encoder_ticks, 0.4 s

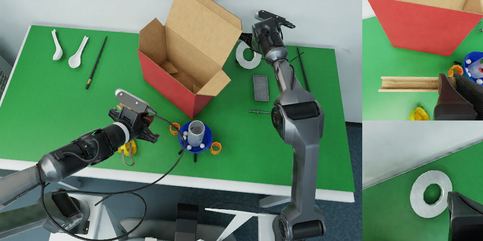R joints 13 139 -128 -17 61 40, 572 -232 90, 43 -17 -89, -36 -93 0, 0. L joints -44 67 -36 32 21 -43, 255 110 167, 62 -36 -70, -49 -87 3, 14. Camera -30 1 861, 38 2 -93, 7 -100 0
2200,3627,587,1854,2746,2503,0,1544,2807,1635,2411,2288,1557,14

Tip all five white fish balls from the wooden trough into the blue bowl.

2200,3627,587,1854,2746,2503,0,1672,2819,1703,2387,2187,1628,0
